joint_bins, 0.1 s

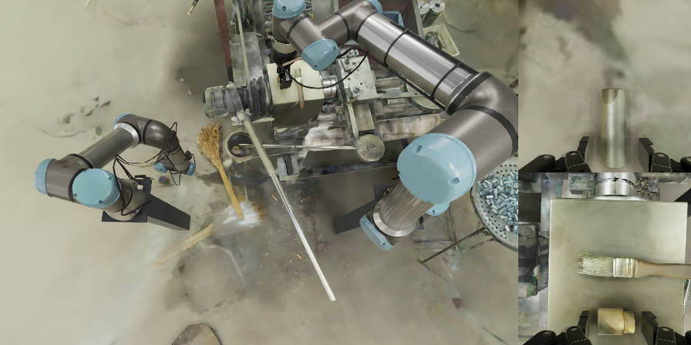R joints 126 -78 93 -105 -90 -65, 382 -59 1014, 0 -1 -100, -98 -19 1, 57. L joints 77 42 52 -180 -99 -62, 376 502 21, -11 -13 -99, -76 66 0, 54. Camera -184 -7 1885, 27 2 -96, 3 -100 -1

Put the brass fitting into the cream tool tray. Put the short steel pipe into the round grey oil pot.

128 128 128 128 128 128 151 128 128 128 128 128 128 145
